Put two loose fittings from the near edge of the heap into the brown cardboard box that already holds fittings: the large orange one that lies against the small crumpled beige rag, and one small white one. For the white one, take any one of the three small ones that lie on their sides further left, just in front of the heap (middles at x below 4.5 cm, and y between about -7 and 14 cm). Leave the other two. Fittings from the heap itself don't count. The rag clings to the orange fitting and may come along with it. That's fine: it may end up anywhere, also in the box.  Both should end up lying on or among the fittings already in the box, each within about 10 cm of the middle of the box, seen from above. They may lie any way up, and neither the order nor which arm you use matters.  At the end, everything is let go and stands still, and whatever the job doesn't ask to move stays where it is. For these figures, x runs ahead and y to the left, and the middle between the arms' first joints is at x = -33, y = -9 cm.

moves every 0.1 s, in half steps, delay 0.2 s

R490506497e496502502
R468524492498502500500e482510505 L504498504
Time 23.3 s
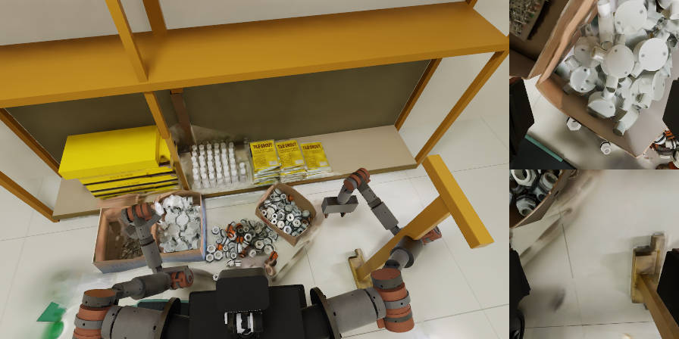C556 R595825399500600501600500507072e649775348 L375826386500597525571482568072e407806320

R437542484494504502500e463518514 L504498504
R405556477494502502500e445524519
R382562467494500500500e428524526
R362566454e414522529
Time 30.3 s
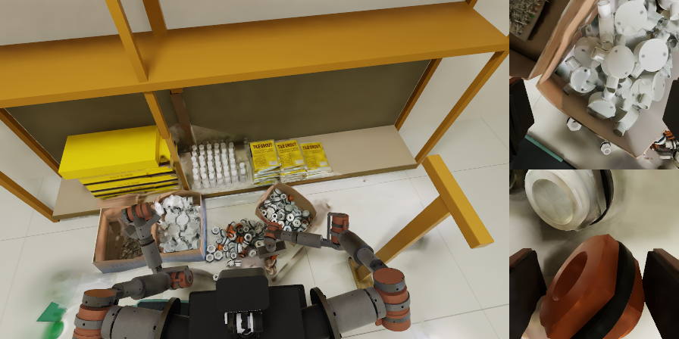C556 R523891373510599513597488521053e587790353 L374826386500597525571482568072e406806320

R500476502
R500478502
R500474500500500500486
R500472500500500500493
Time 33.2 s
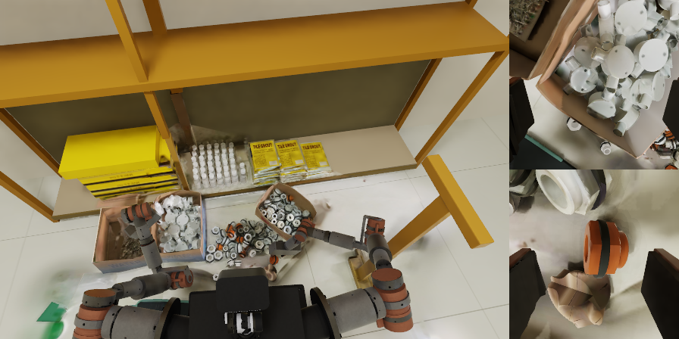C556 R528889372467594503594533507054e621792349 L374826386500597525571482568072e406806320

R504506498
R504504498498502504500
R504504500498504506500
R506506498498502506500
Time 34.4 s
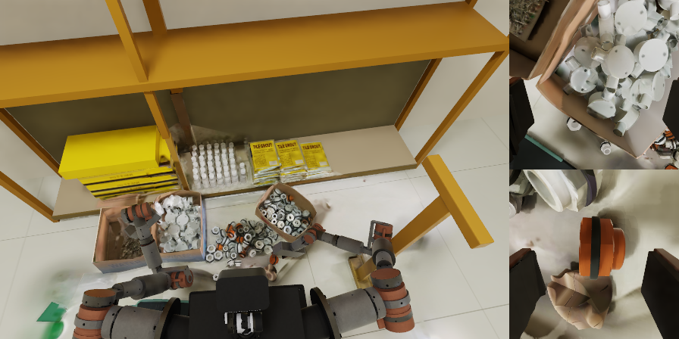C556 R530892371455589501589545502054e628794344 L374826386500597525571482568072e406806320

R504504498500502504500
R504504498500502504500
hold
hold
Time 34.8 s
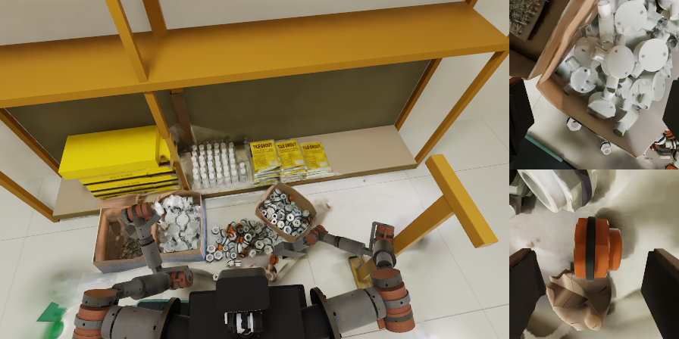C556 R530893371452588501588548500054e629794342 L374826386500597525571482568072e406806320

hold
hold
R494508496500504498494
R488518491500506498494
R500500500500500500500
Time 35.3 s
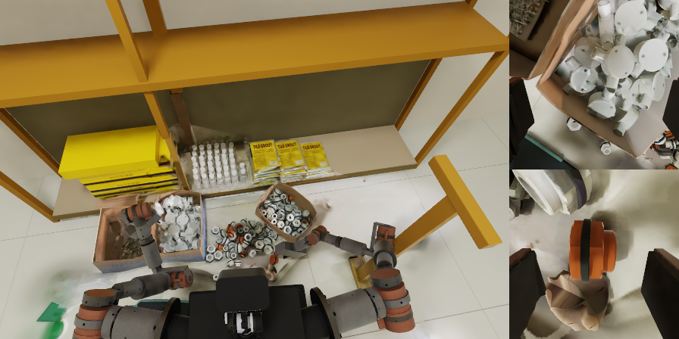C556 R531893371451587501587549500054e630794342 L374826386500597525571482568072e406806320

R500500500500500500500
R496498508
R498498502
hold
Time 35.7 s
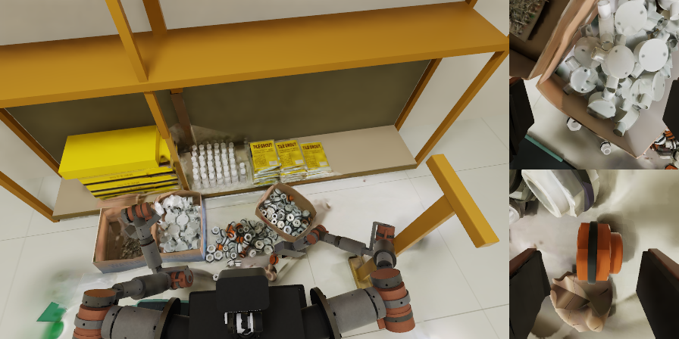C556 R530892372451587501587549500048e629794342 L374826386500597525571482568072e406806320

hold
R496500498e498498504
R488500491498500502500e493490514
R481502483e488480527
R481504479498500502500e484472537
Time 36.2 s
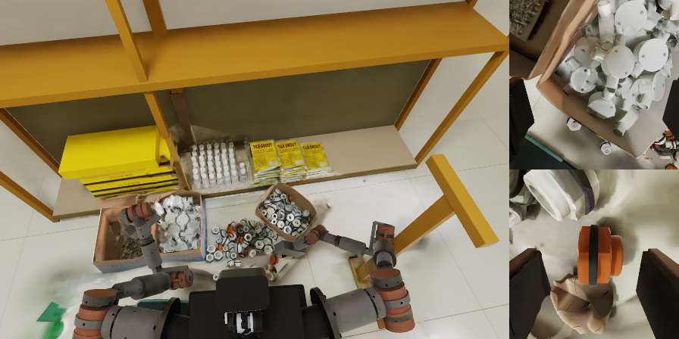C556 R530892372451587502587549500048e629793344 L374826386500597525571482568072e406806320

R487504481e484464543
R501508486498500498500e483460545
R512508497498502498500e484458543
R518506505500502498500e486460539
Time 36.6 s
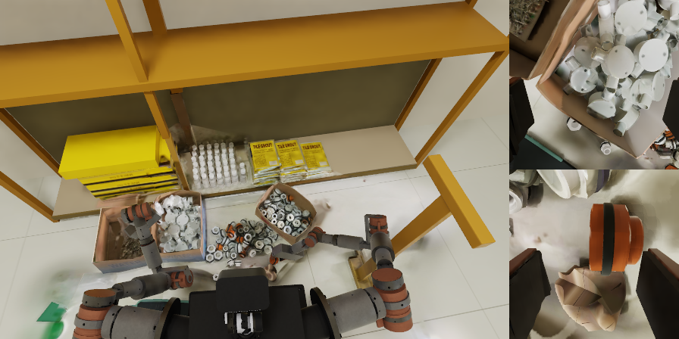C556 R527893368450587501587550498048e626787351 L374826386500597525571482568072e406806320

R519506511502502496500e488466531
R513502511e491480518
R506500504e498492506
hold
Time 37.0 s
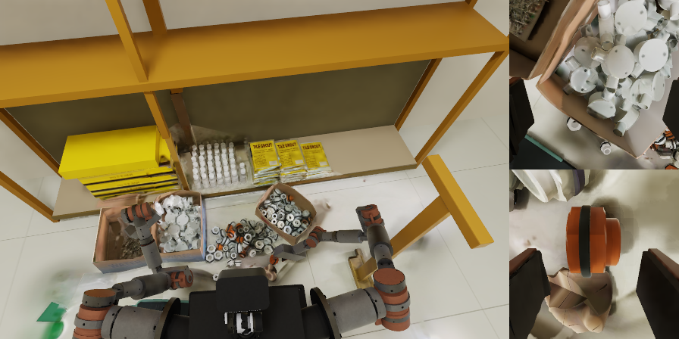C556 R530895369452587502587548496048e623780358 L374826386500597525571482568072e406806320

hold
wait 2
R494506504
R490512507
R488516503
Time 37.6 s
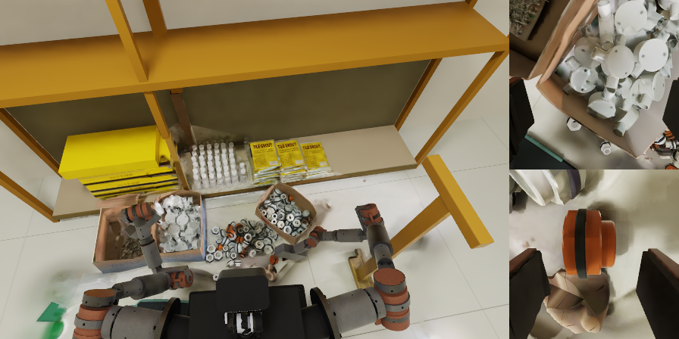C556 R530895369452588502588548497048e623779359 L374826386500597525571482568072e406806320

R488520499
R488518499
R490518499
R492516500
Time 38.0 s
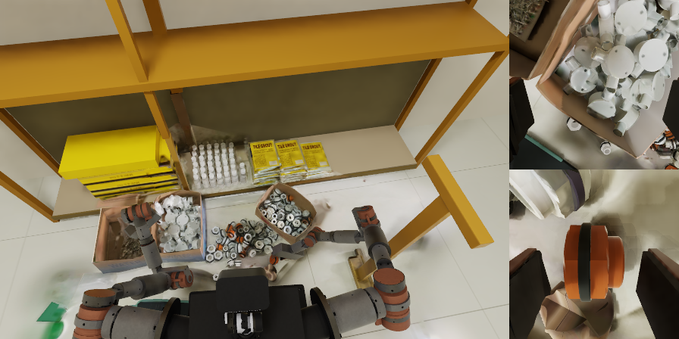C556 R528898371452588502587548497048e620782358 L374826386500597525571482568072e406806320

R492514498
R492510498
R494510500
R496506500
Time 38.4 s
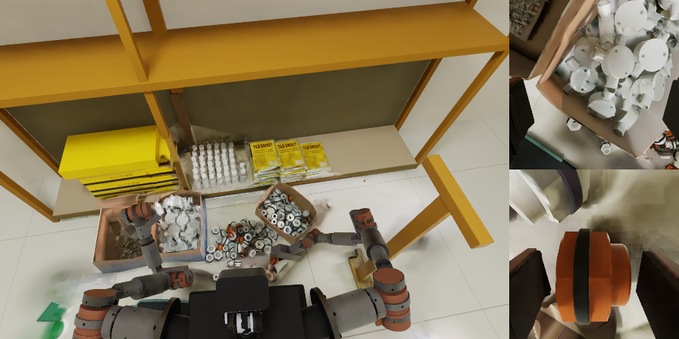C556 R526901371452588502587548497048e617785356 L374826386500597525571482568072e406806320

R498504500
R500502500500500498493
R500500500500500498493
R498498500500500500486
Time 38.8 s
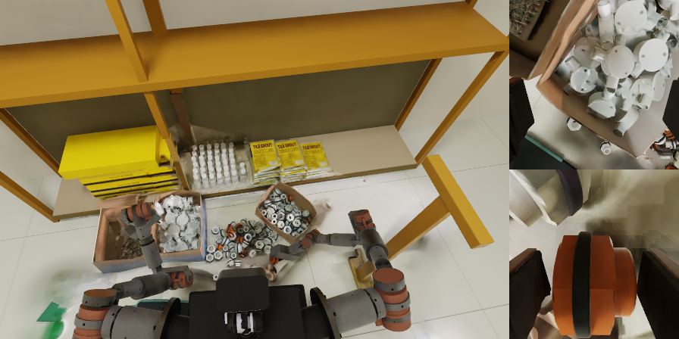C556 R525903371452588502588548496046e616786355 L374826386500597525571482568072e406806320

R500500500500500500486
R500500500500500500486
R500500500500500500493
R500500500500500500493
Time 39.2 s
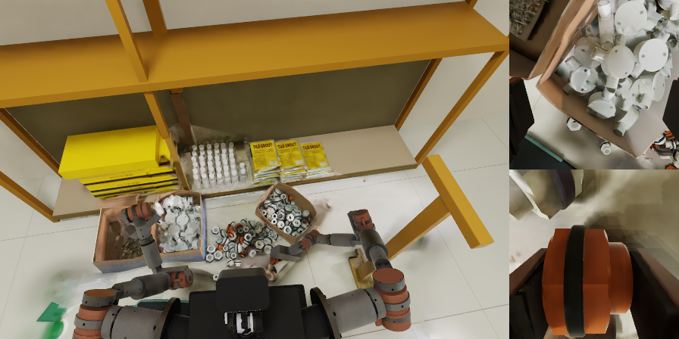C556 R526903370453588502588547496036e616786356 L374826386500597525571482568072e406806320

R504492500500500500493
R508486498
R508480502
R508474500
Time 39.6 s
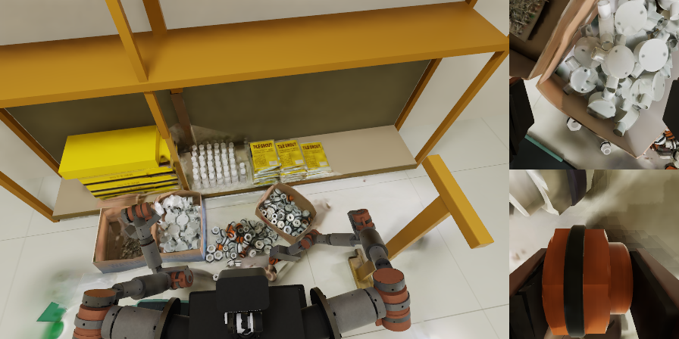C556 R525902370452588502588548497035e616785356 L374826386500597525571482568072e406806320

R506472502
R506474502
R506474500
R508472500
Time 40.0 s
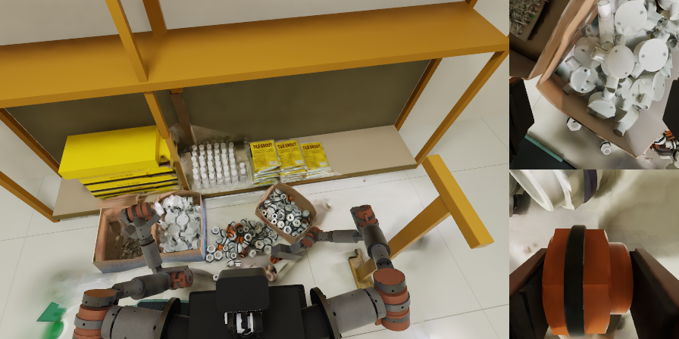C556 R526897370452588502588548497035e619781359 L374826386500597525571482568072e406806320

R508472502
R504484502
R502484502
R502476500
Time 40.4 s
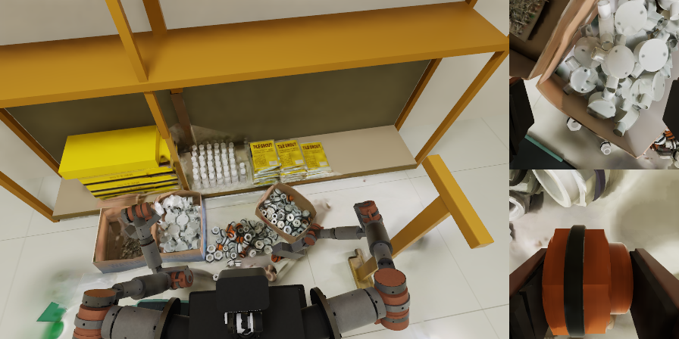C556 R528891370452588502588548497035e621776361 L374826386500597525571482568072e406806320

R500472502
R500472502
R502472502
R502472502
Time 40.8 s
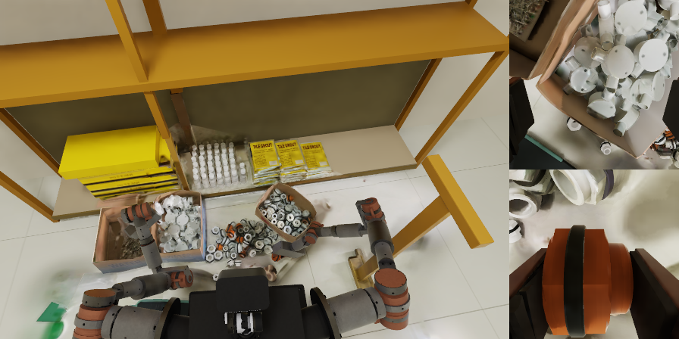C556 R528886370452588502588548497035e623773363 L374826386500597525571482568072e406806320

R500472502
R500482502
R500494502
hold
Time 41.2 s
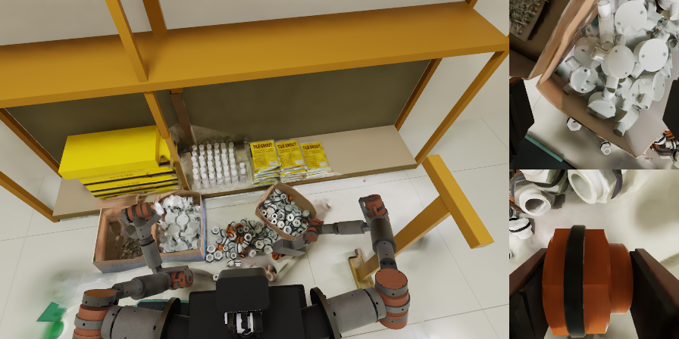C556 R528881370452588502588548497035e625769365 L374826386500597525571482568072e406806320

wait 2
R501494510502502498490e502498500
R502478542506500494490e502492504
R505456580511498491490e502482508
R512432613517500485490e503474510
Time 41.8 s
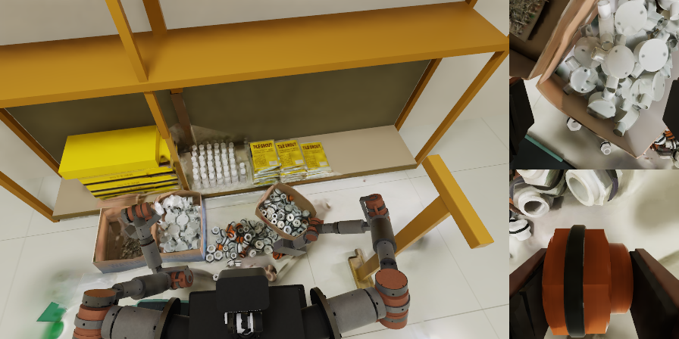C556 R529879371454589503589546498035e625768365 L374826386500597525571482568072e406806320

R519412631519504481490e503470512
R526396636519506481490e503468512
R535392630519506481490e503468512
R538396612515508483490e503470510
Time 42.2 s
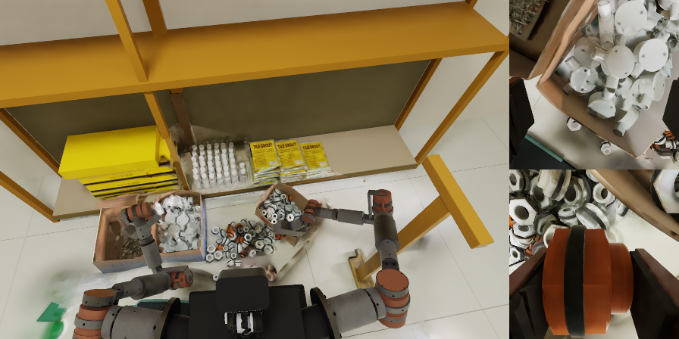C556 R533864396466593514594534501035e625763367 L374826386500597525571482568072e406806320

R529412584513508489490e504476508
R519444549508506494490e504484504
R507478518e502494502
R502496504
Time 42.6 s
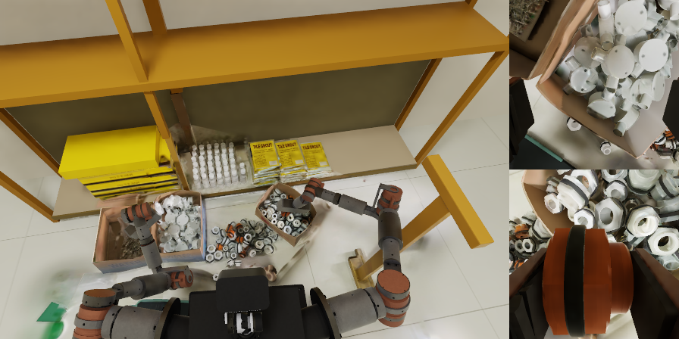C556 R540844417478594525597523499035e626757369 L374826386500597525571482568072e406806320

hold
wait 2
R500506508e494504502
R497522526502500498490e482514501
R497544548504502498490e470526500
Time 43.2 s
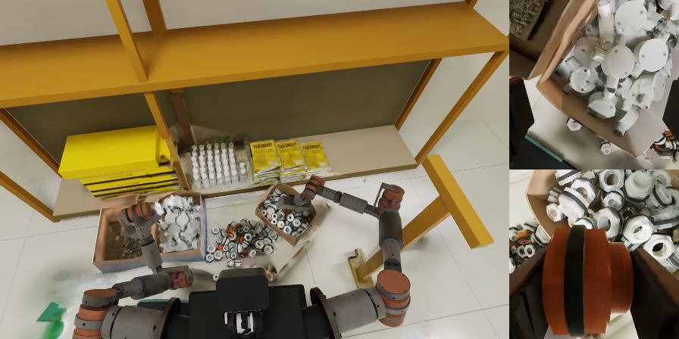C556 R541843418478594526597523499035e626757369 L374826386500597525571482568072e406806320

R501562560504502498490e460534498
R510578563506502494490e454540495
R517586555506502492490e450544493
R522588543504502492490e451542489
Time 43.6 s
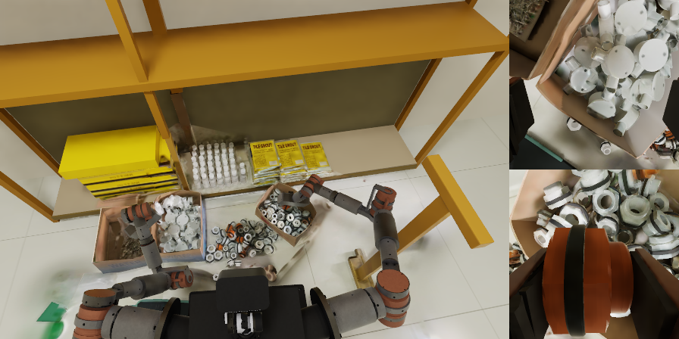C556 R542851428480594529598521499035e621761369 L374826386500597525571482568072e406806320

R524580529502502492490e455538489
R523564515500500492490e465530490
R516540507e478518493
R504516500e492506498
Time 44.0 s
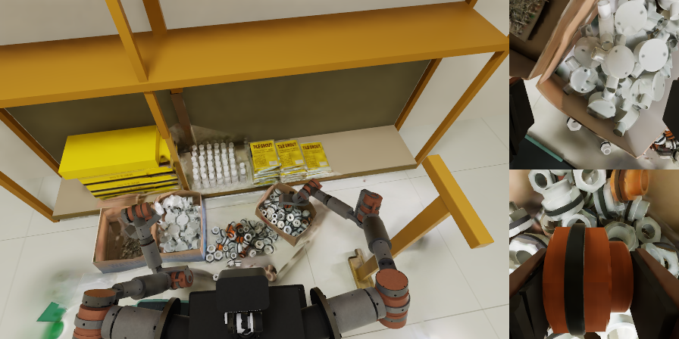C556 R547870440487593534599515498035e610770368 L374826386500597525571482568072e406806320

hold
hold
hold
hold
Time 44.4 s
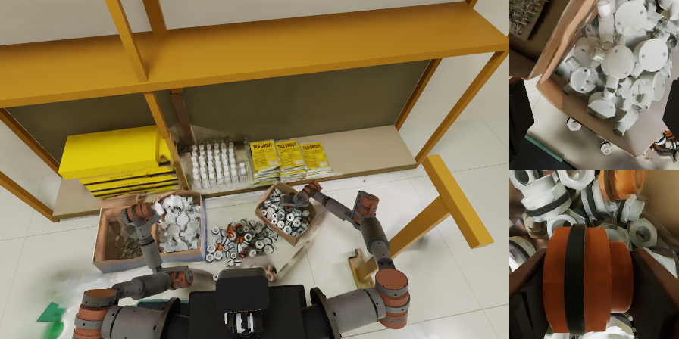C556 R549874441488593534599514499035e608772367 L374826386500597525571482568072e406806320

R500510500
R500522500
R500524500
R500520500
R500514498
R498512498
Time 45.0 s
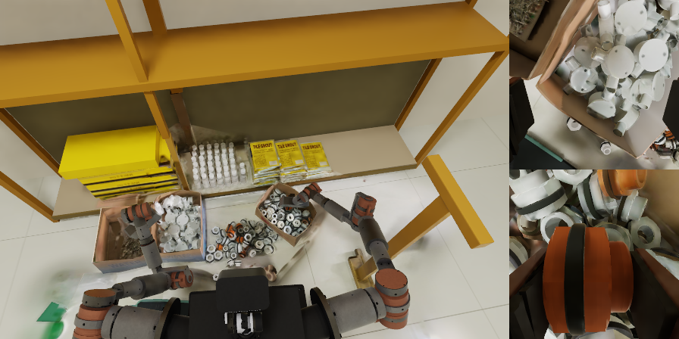C556 R549878441488593534599513499035e606774366 L374826386500597525571482568072e406806320

R498508500
hold
R500500500500500500514
R500500500500500500511
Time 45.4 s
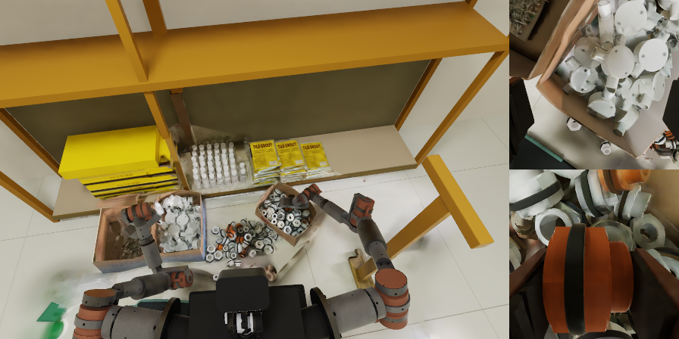C556 R549880441488593534599513499035e604775365 L374826386500597525571482568072e406806320

hold
hold
hold
hold
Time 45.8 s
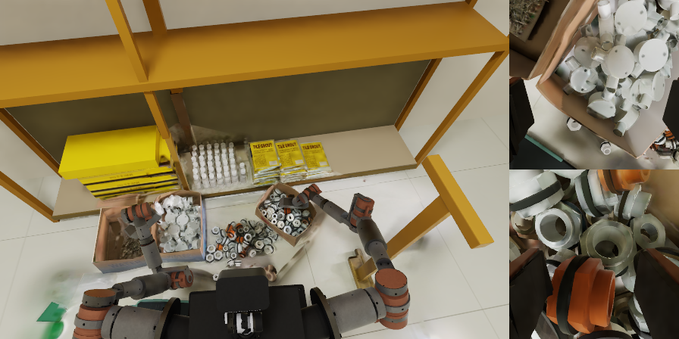C556 R549880441488593534599514499046e604775365 L374826386500597525571482568072e406806320

R500488498
R502476498
R504472500
R502472498
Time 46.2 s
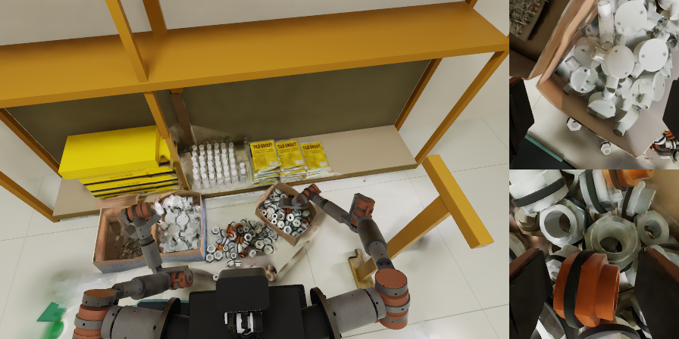C556 R547879439487593533599514499046e605775366 L374826386500597525571482568072e406806320

R500474496
R500474498
R500472498
R500474496
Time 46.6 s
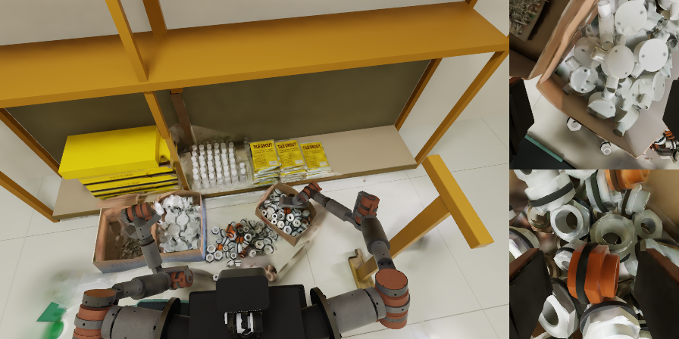C556 R547873438487594533599514499046e609772367 L374826386500597525571482568072e406806320

R496476494502492496500
R492476492504482494500
R492478494502482496500
R492482492502480494500
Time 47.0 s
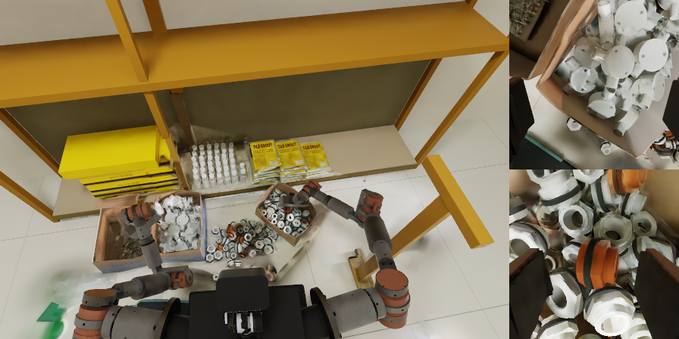C556 R547868437487593533599513503046e612769368 L374826386500597525571482568072e406806320

R487482487504474492500
R489486489504480494500
R489488489504480494500
R485488485504474492500
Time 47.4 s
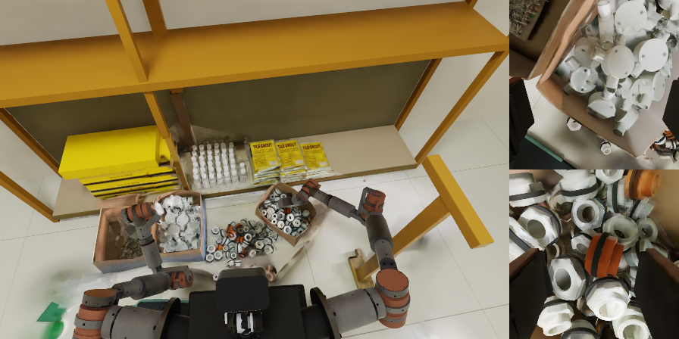C556 R544864434486593534598508520046e614767369 L374826386500597525571482568072e406806320

R487488487502480494500
R487488487502480494500
R485488485504474492500
R487490489504480494500
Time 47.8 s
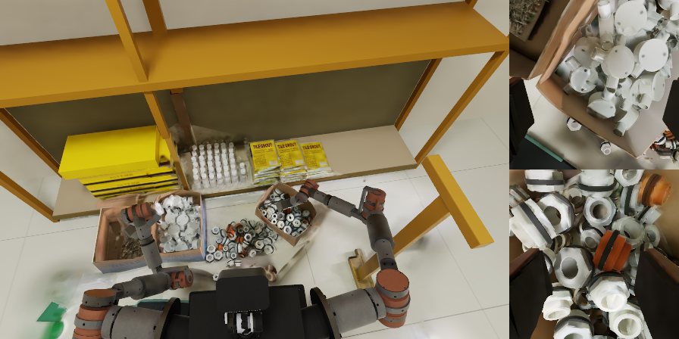C556 R542861432485593534593502537046e614765369 L374826386500597525571482568072e406806320

R487490489504480494500
R485488485504476494500
R487488487502480494500
R489490489502482494500
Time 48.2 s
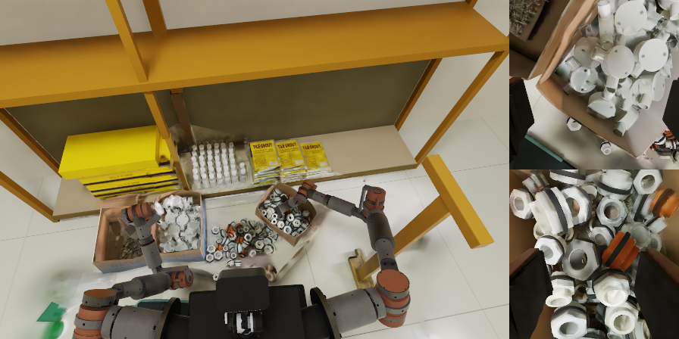C556 R538859428483593534585496552046e615763370 L374826386500597525571482568072e406806320

R489492489504482496500
R489492489502484496500
R492492492502486496500
R490492493502486496500
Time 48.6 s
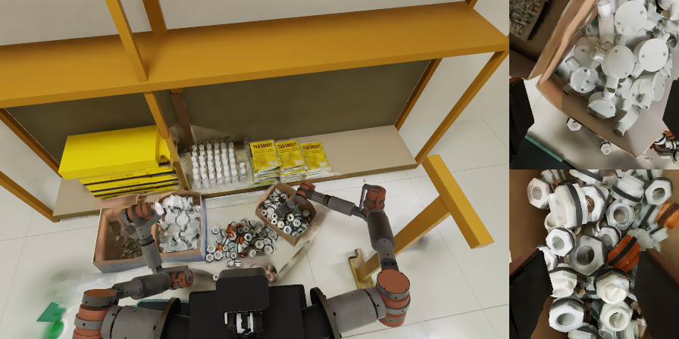C556 R536857426482593534576491564046e615761371 L374826386500597525571482568072e406806320

R492494492502488496500
R492494494502490496500
R492496494502490496500
R492496494502490498500
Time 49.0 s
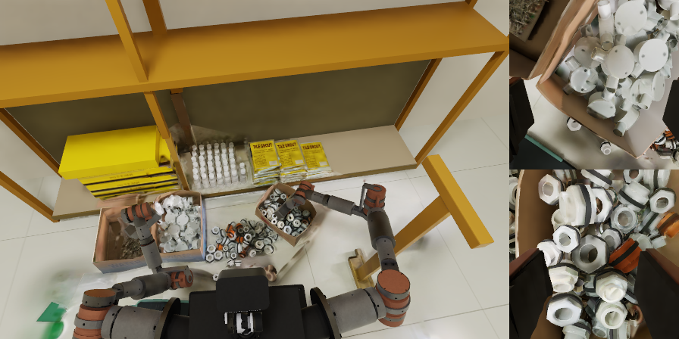C556 R535856424482593533570488571046e615760371 L374826386500597525571482568072e406806320

R494496494500490498500
R496496496500494498500
R496496498502496498500
R496496498502494498500
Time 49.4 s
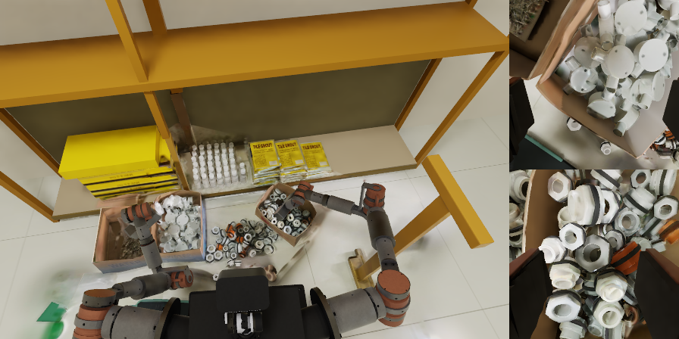C556 R534855423482593533564486576046e614759372 L374826386500597525571482568072e406806320

R496496498500494498500
R496498498500494498500
R496498496
R498498496502496500500
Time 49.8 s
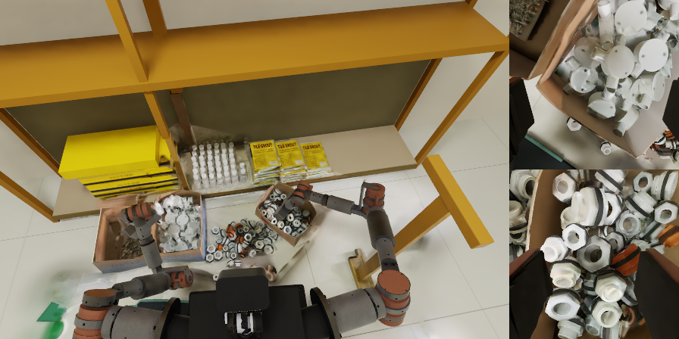C556 R533854423481593533560484578046e614759372 L374826386500597525571482568072e406806320

R496498498502494500500
R498498498500496498500
R498498498500496498500
R496496498500496498500
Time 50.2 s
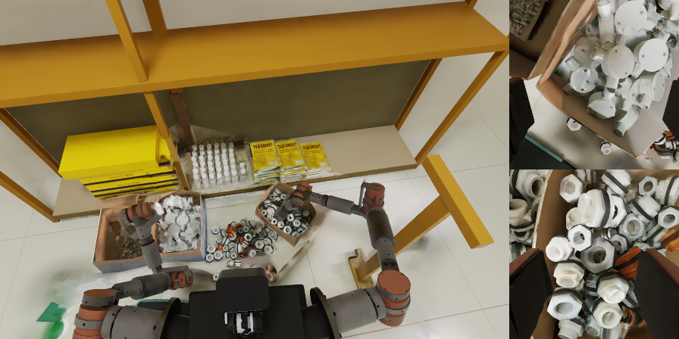C556 R532854422481592533557484580046e614758372 L374826386500597525571482568072e406806320

R496496498500496498500
R496498498502494500500
R498498498
R498498498500496498500
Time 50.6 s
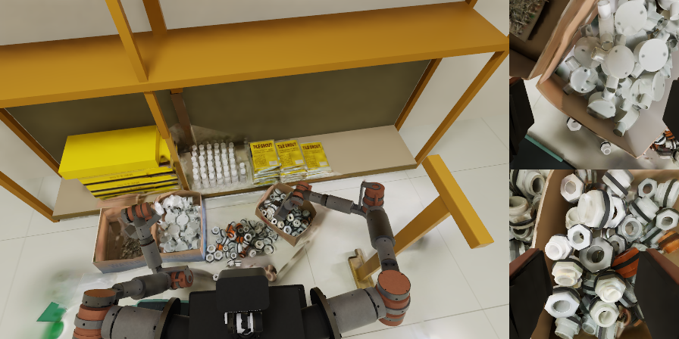C556 R532853421481593533555482582046e613758372 L374826386500597525571482568072e406806320

hold
hold
hold
hold
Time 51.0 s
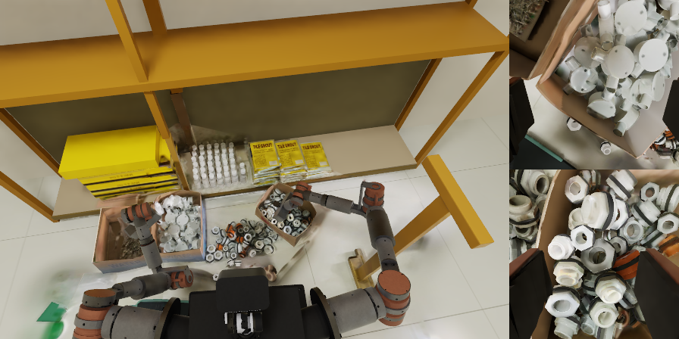C556 R531853421481593533552482583046e613758372 L374826386500597525571482568072e406806320

R488512491500496498500e490510497
R456546467502486494500e458540492
R414586433505472490500e421574478
R380614391505462486500e392602456
R356620356505458486500e374614433
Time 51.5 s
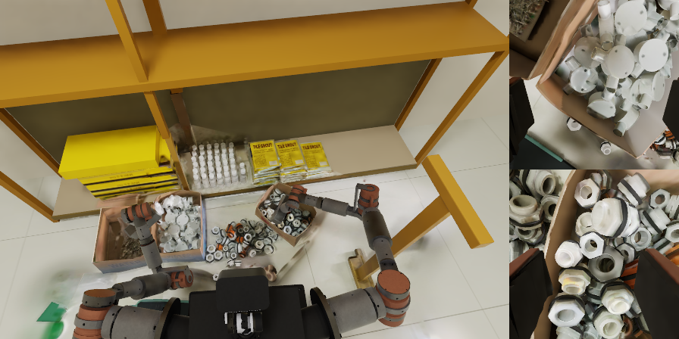C556 R524859417481592533545478587046e606763370 L374826386500597525571482568072e406806320

R344614325505456488500e367614408
R350592313502458492500e376598395
R370568322500464494500e394576394
R396540350500474496500e415552407
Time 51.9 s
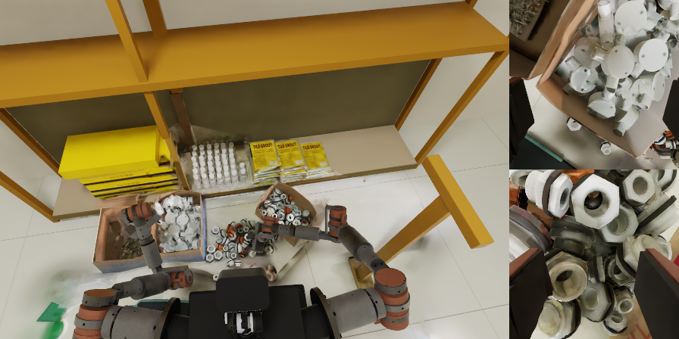C556 R495883387480593532513470595046e582785356 L374826386500597525571482568072e406806320

R441520405500486498500e453528441
R476506461e483510477
R496502494
hold
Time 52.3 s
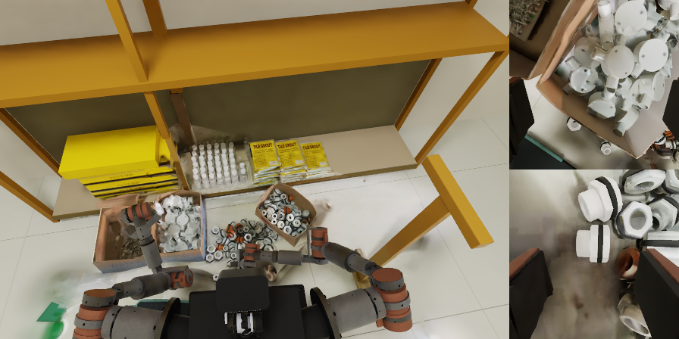C556 R476890360478593529496469595046e566795340 L374826386500597525571482568072e406806320

hold
hold
R498512506496502500500e494500498
R493532514492506500500e478496491
R493534514492506500500e475496489
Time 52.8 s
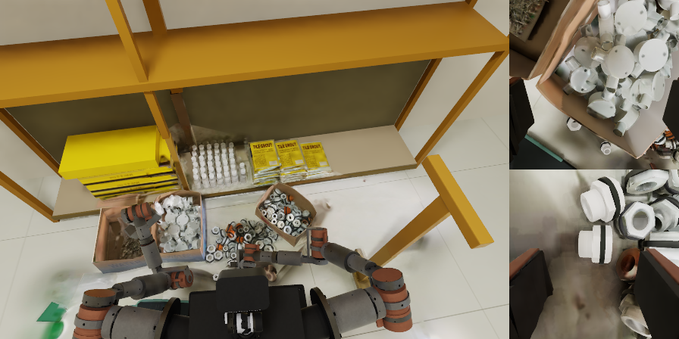C556 R476891361478593529496470595046e565795339 L374826386500597525571482568072e406806320

R500516506e490498495
hold
hold
hold
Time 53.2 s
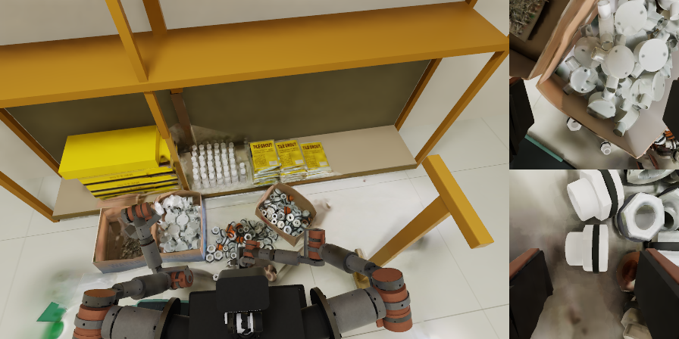C556 R476896364479594526499473596046e561795338 L374826386500597525571482568072e406806320

hold
R498508496500500500494
R496516496500500500494
R496518498
R498518502
R498516504
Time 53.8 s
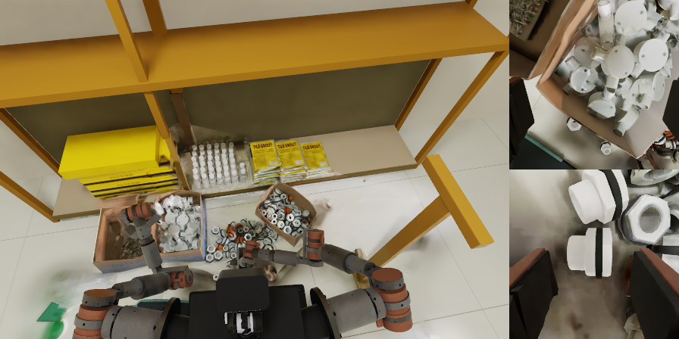C556 R475898363479594526499473596040e560795337 L374826386500597525571482568072e406806320

R496514504
R496514504
R498512502
R498510500
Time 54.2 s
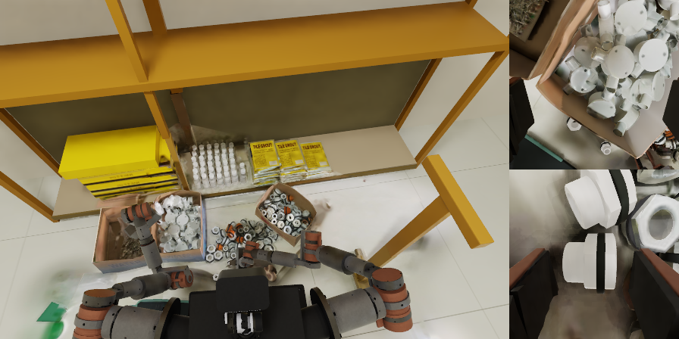C556 R475901364479594526499473596040e557794335 L374826386500597525571482568072e406806320

R498508502
R498504502e499508488
R500502500e503510490
R500504496498502502493
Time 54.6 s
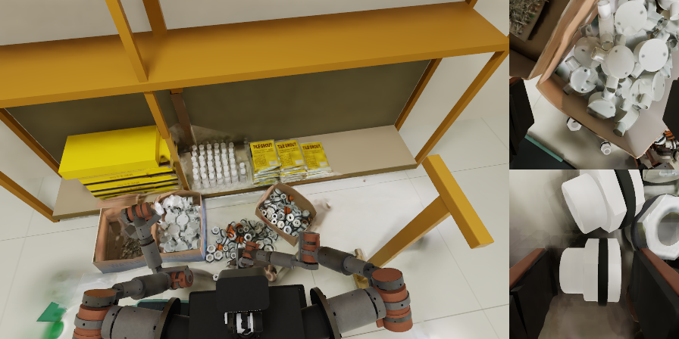C556 R474903365479594526499473596040e555794333 L374826386500597525571482568072e406806320

R500502500500500500493
R500500500500500500486
R500498500500500500486
R502500500500500500486
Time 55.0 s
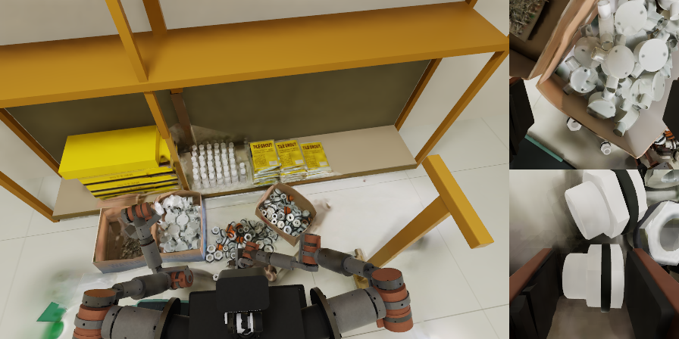C556 R473904364479594526499474596032e555795332 L374826386500597525571482568072e406806320

R500500500500500500493
R500500500500500500493
R500492498500500500493
R504486498
